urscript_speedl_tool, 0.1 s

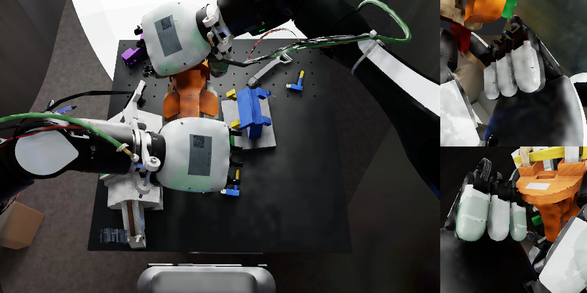R -67 513 361, -3 99 -15, 100 3 5, 69, tips 38 117 70, 42 26 81, 23 76 1, 39 72 -12, 53 71 -25. L -56 530 181, -2 97 -24, 100 3 5, 10, tips 34 -91 73, 36 -58 79, 15 -76 10, 30 -76 -4, 44 -76 -15. Camera 700, -2 92 39, 100 3 0

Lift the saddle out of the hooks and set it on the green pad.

speedl(in_tool([-0.025, -0.125, 0.006, -0.03, 0.01, 0.01]), a=5) # right
rq_move(112) # right
set_thumb([0.000, 0.000, 0.000]) # right
set_index([0.000, 0.000, 0.000]) # right
set_middle([0.000, 0.000, 0.000]) # right
set_ring([0.000, 0.000, 0.000]) # right
set_little([0.000, 0.000, 0.000]) # right
speedl(in_tool([-0.029, -0.131, 0.009, -0.02, 0.03, 0.03]), a=5) # left
rq_move(255) # left
set_thumb([0.000, 0.000, 0.000]) # left
set_index([0.000, 0.000, 0.000]) # left
set_middle([0.000, 0.000, 0.000]) # left
set_ring([0.000, 0.000, 0.000]) # left
set_little([0.000, 0.000, 0.000]) # left
